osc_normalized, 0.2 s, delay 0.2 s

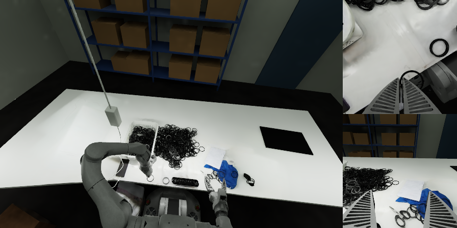R 355 -262 228, 93 -1 -37, -1 -100 1, 119. L 377 227 80, 0 0 -100, -54 -84 0, 6. Camera -51 35 1280, 68 5 -73, 10 -99 3

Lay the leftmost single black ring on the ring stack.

[0.000, 0.000, 0.000, 0.000, 0.000, 0.000, -0.98, 0.018, -0.108, -0.026, 0.003, 0.006, -0.057, 1.00]
